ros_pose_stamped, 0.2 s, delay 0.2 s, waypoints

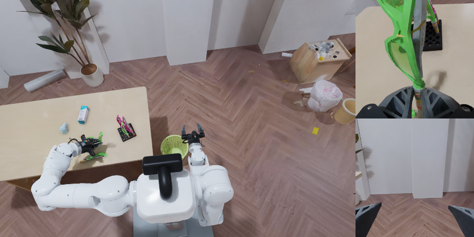R 478 -179 75, 99 3 -13, 2 -100 -4, 85. L 421 417 80, 50 -55 -67, -85 -46 -25, 10. Camera -193 -44 1326, 51 -3 -86, -10 -99 -2
right_pose: {position: {x: 0.4777, y: -0.1785, z: 0.0754}, orientation: {x: -0.753, y: 0.004, z: -0.658, w: 0.022}}
right_gripper: {position: 0.0848}
left_pose: {position: {x: 0.4208, y: 0.4167, z: 0.0804}, orientation: {x: 0.759, y: -0.510, z: 0.394, w: 0.098}}
left_gripper: {position: 0.0099}

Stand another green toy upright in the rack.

left_pose: {position: {x: 0.4751, y: 0.3524, z: 0.0819}, orientation: {x: 0.741, y: -0.414, z: 0.514, w: 0.123}}
left_gripper: {position: 0.0000}
